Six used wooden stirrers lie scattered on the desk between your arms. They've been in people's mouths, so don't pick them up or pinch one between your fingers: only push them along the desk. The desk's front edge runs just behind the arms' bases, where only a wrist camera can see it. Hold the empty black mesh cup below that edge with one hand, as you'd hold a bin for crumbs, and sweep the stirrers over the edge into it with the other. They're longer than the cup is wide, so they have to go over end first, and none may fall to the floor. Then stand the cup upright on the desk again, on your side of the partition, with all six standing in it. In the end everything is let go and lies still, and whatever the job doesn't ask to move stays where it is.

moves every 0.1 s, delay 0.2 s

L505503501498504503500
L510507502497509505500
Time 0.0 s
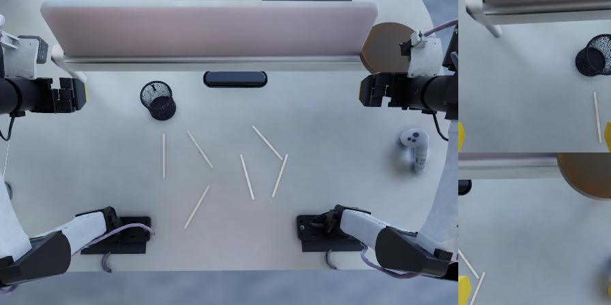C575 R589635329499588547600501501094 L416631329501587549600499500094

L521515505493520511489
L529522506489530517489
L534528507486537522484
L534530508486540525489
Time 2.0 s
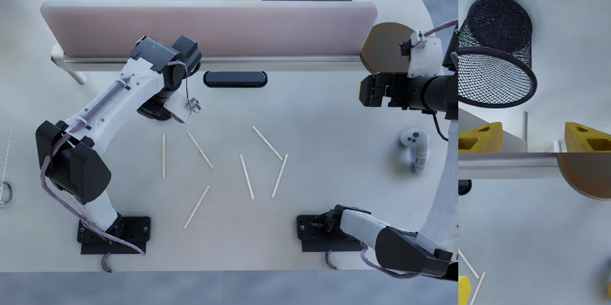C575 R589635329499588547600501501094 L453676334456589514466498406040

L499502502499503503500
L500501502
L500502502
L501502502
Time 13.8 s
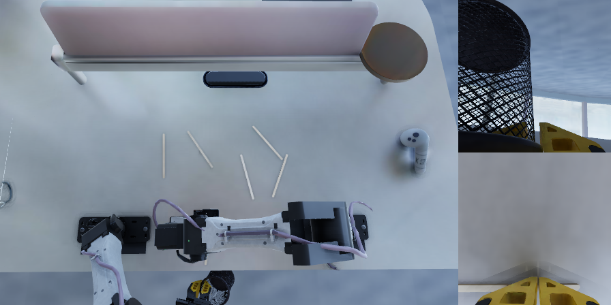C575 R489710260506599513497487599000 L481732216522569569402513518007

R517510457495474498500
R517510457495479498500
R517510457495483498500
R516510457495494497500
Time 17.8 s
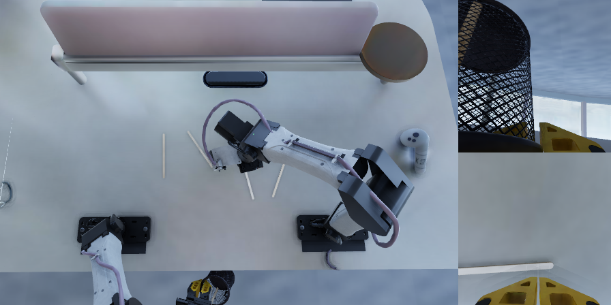C575 R513708309495600508477491597000 L481732216522569569402513518007

R501513497
R502511497
R503511496498499499500
R504511496497499498500
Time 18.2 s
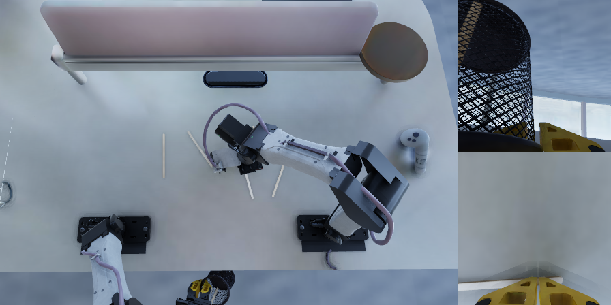C575 R513710309494599509476490597000 L481732216522569569402513518007

R504511496497499498500
R504511496497499498500
R503511496497499498500
R503511496497499498500
R504511496497499498500
R503511493497501498500
R502511490497504498500
R499511481497510498500
R497511473497516498500
R494511461497520498500
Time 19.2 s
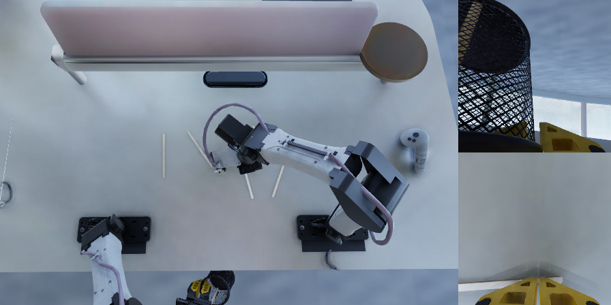C575 R513710309494599510479489597000 L481732216522569569402513518007

R494511452495522498500
R494512449494522497500
R495511450494522497500
R497511450494521497500
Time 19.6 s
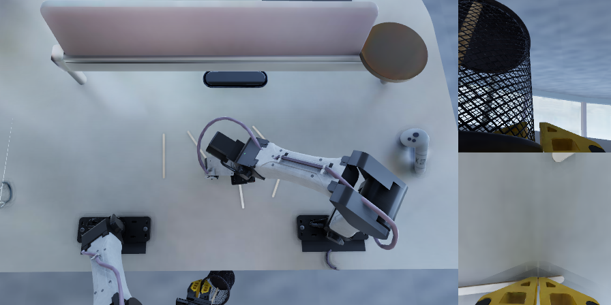C575 R509710301496599513494487599000 L481732216522569569402513518007

R498511449494519496500
R499511449494517496500
R498511450494516496500
R497511450494514495500
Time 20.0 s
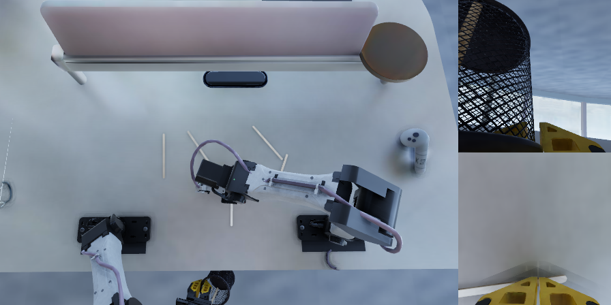C575 R505710288498599514510487599000 L481732216522569569402513518007

R496511451494513495500
R494511451494511496500
R494511451494510497500
R494511450494507496500
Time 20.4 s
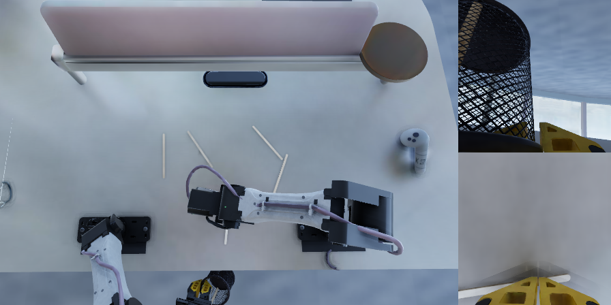C575 R504710275502599513520486597000 L481732216522569569402513518007

R495511450494506496500
R495511450494504496500
R496511450494502496500
R496511450494500496500
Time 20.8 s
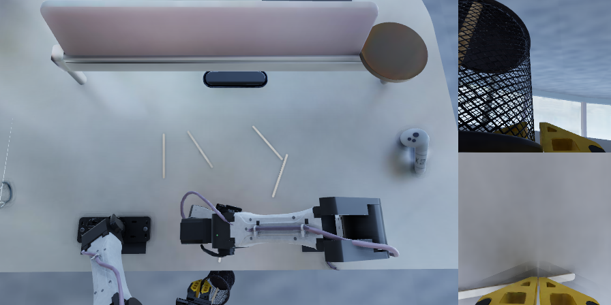C575 R500710261503599513524487596000 L481732216522569569402513518007

R497511450494498496500
R498510450495493496500
R499510450495489496500
R501510453496486496500
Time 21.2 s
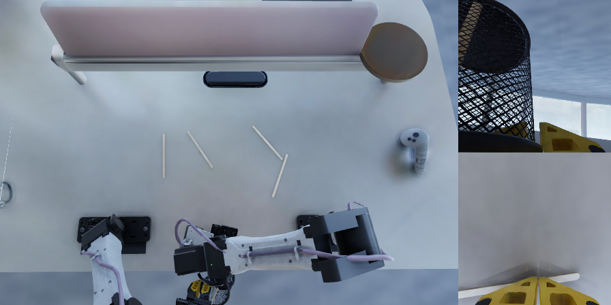C575 R498710249503599512521487597000 L481732216522569569402513518007

R501510457496485496500
R502509467496488496500
R503509474497491496500
R503510482497494496500
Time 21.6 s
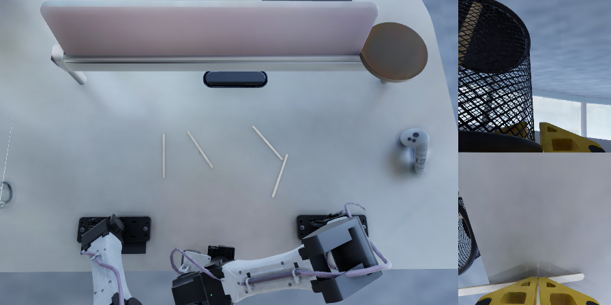C575 R497710237502599512508488599000 L481732216522569569402513518007

R503509486497495496500
R504509489497497496500
R504509490497497496500
R504509490497497496500
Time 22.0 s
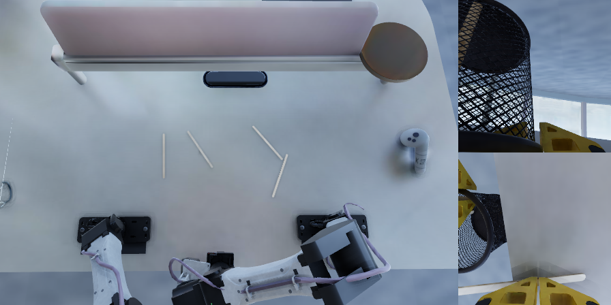C575 R497710234501599512504488599000 L481732216522569569402513518007

R504509490497497496500
R504509490497497496500
R504509490497497496500
R492490493495499503500
R481471496493500510500
R486461507490500507500
R491451518489499504500
R487458536492494504500
R481472546495488506500
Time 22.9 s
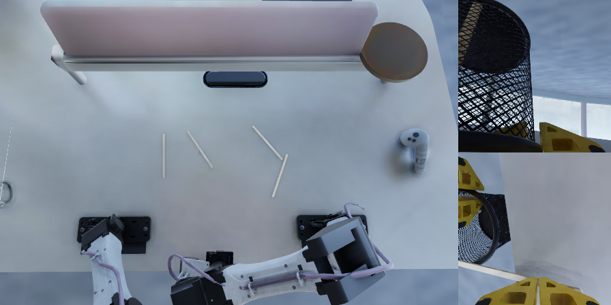C575 R497706236502600506505494600000 L481732216522569569402513518007

R479482561498482505500
R478483571500478504500
R476482577501476505500
R475486578502474504500
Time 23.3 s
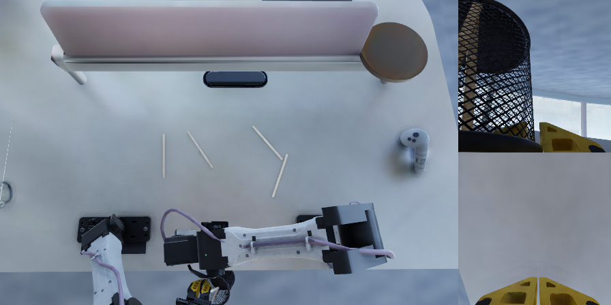C575 R492699257500600501499499600000 L481732216522569569402513518007

R478494578502472501500
R479498578502472501500
R479502579502472502500
R479503579503472502500
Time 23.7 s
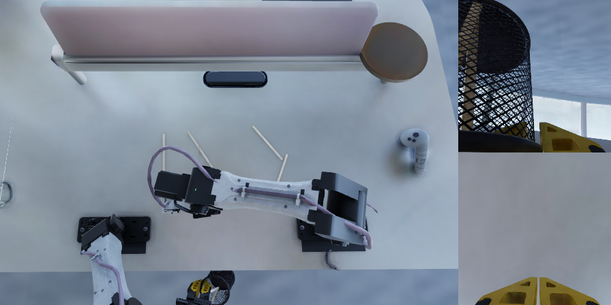C575 R485696282498600503484497599000 L481732216522569569402513518007

R479508577503473501500
R479512575502473501500
R481513564502476501500
R484513554502479502500
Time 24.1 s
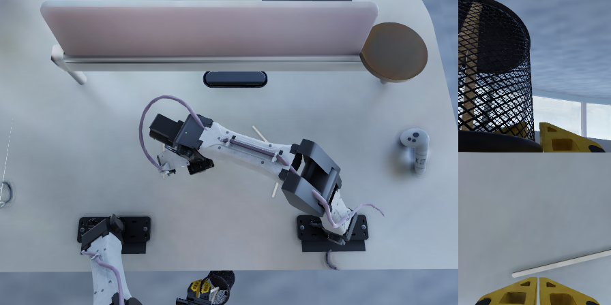C575 R478699312497600505462494592000 L481732216522569569402513518007

R487509536501483502500
R489505524501487502500
R491512511500491502500
R493520505500494502500
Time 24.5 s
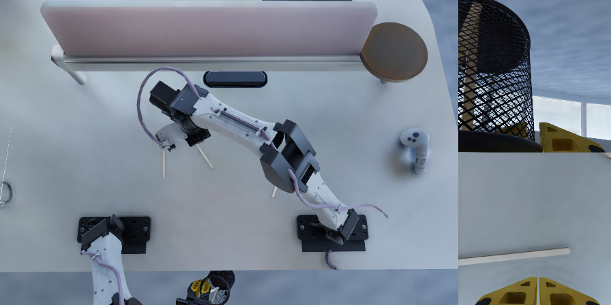C575 R475703327496600506450493586000 L481732216522569569402513518007

R495527501499496501500
R501534497497497499500
R503532496497498498500
R503527496497498498500
